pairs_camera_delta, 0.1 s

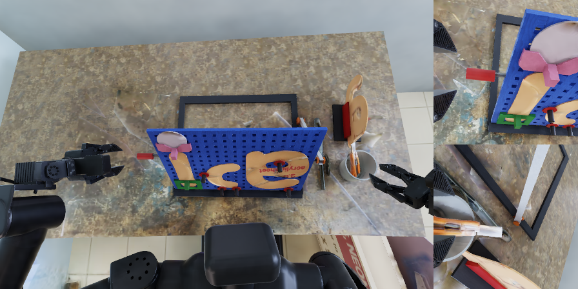R 557 97 900, -43 -37 82, 78 -61 13, 47. L -304 44 798, 34 -6 94, 10 99 3, 45. Camera 1127, -9 -28 -95

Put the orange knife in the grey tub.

R: position x=+6 y=+5 z=-44 rotation rx=-0.6 ry=-2.4 rz=-10.3 grip=+1 | L: position x=+0 y=+0 z=+0 grip=+1
